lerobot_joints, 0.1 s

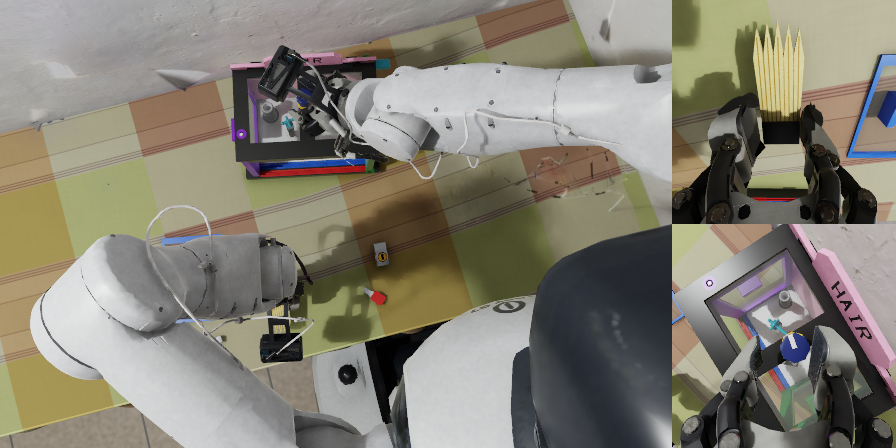R joints 29 -97 -41 -79 45 16 15, 489 162 230, 43 49 -76, 75 -67 -1, 44. L joints -31 -59 80 -121 126 -21 12, 205 288 60, -16 3 -99, 18 98 0, 35. Camera 209 171 1185, 8 -1 -100, -25 -97 -1
{"right_j1.pos": 28.6, "right_j2.pos": -96.6, "right_j3.pos": -41.3, "right_j4.pos": -78.9, "right_j5.pos": 45.4, "right_j6.pos": 16.1, "right_j7.pos": 15.0, "right_grip.pos": 37, "left_j1.pos": -31.0, "left_j2.pos": -58.7, "left_j3.pos": 80.0, "left_j4.pos": -121.4, "left_j5.pos": 126.2, "left_j6.pos": -20.6, "left_j7.pos": 11.5, "left_grip.pos": 29}

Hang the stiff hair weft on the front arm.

{"right_j1.pos": 28.6, "right_j2.pos": -95.2, "right_j3.pos": -44.8, "right_j4.pos": -74.2, "right_j5.pos": 36.9, "right_j6.pos": -1.4, "right_j7.pos": 17.7, "right_grip.pos": 37, "left_j1.pos": -34.8, "left_j2.pos": -55.0, "left_j3.pos": 81.1, "left_j4.pos": -127.4, "left_j5.pos": 130.6, "left_j6.pos": -22.8, "left_j7.pos": -1.1, "left_grip.pos": 0}
